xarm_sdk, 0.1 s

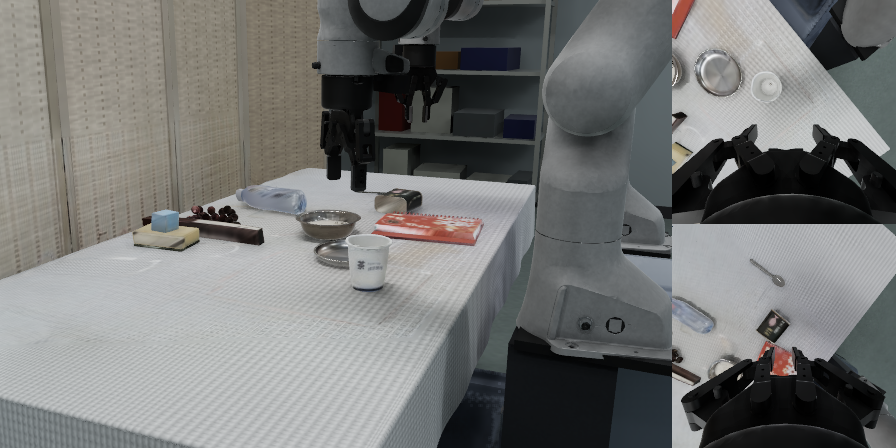R 409 -340 230, 0 2 -100, -85 -52 0, 28. L 333 272 193, 1 1 -100, -72 69 0, 84. Camera -55 1204 399, 38 -89 -26, -92 -40 0
right.set_servo_cartesian([408.6, -340.3, 230.2, -179.7, 0.9, -58.4])
right.set_gripper_position(281)
left.set_servo_cartesian([332.9, 271.9, 193.3, 179.8, 0.8, -133.6])
left.set_gripper_position(844)

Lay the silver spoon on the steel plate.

right.set_servo_cartesian([437.1, -361.7, 212.3, -180.3, 0.0, -49.0])
left.set_servo_cartesian([335.4, 310.2, 209.2, 180.0, 0.1, -135.2])
left.set_gripper_position(846)
